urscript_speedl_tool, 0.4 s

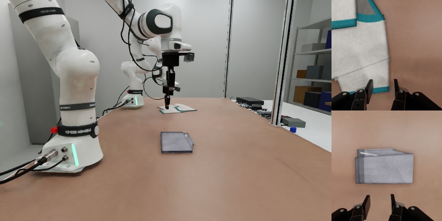R 21 98 841, 0 100 1, 5 1 -100, 40. L 10 292 1465, -2 100 0, 13 0 -99, 39. Camera 340, 0 21 98, 100 0 0

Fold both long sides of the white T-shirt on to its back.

speedl(in_tool([0.000, 0.000, 0.000, 0.00, 0.00, 0.00]), a=5) # right
rq_move(141) # right
speedl(in_tool([-0.002, 0.002, 0.028, 0.00, 0.01, 0.02]), a=5) # left
rq_move(142) # left
